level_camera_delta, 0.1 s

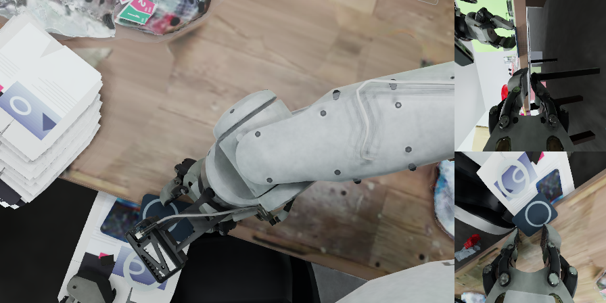R 71 822 40, -25 95 -21, -61 1 80, 44. L -45 850 -56, 54 18 82, -6 98 -17, 1. Camera 834, 15 98 14, 99 -15 0

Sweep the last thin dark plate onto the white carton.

R488500491500500500501 L500500500500500500499
